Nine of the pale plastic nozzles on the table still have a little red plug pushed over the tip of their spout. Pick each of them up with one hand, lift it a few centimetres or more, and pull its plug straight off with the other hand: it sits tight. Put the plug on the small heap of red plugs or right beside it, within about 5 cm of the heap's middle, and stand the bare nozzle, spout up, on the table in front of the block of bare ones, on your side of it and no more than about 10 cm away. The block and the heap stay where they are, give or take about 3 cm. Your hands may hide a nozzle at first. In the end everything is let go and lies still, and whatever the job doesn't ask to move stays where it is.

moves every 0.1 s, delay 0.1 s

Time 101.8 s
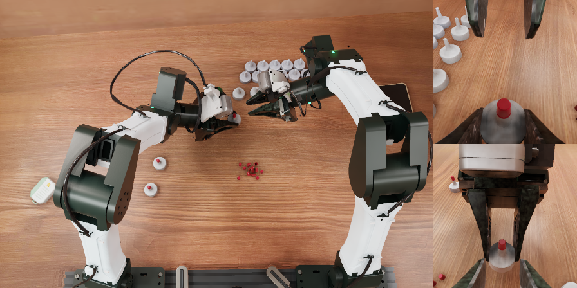C571 R514698342410543489489501599027 L508710339588547509511499401031

L500498501
L500498501
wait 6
R492505499
R486509498
R486507495
R485505494496500500500
R487503496497500500500
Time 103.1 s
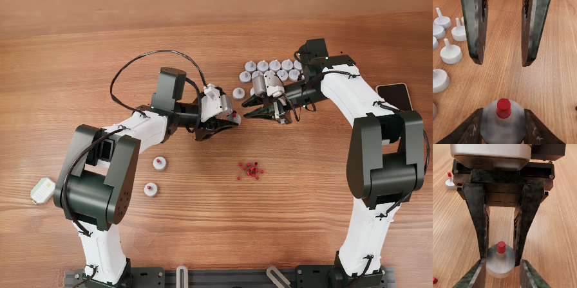C571 R511702342410542490488499599027 L508710339588547509511499401031

R488502497497500500500
R488502497
R491501497
R491502497497500500500
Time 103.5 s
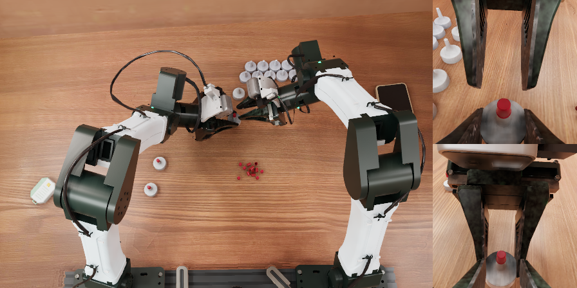C571 R508703342410542489488499599027 L508710339588547509511499401031

R491503497
R490504498
R491503497
R493501497497501500500
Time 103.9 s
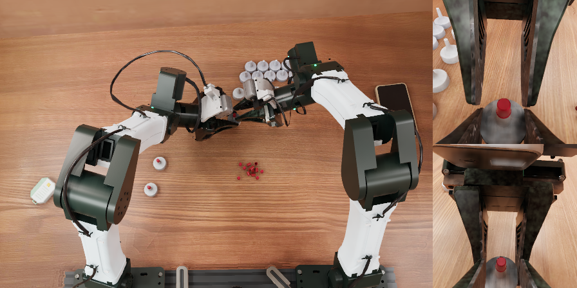C571 R506704341410542489488499599027 L508710339588547509511499401031

R495500498
R496499498
R497497499
R497497498
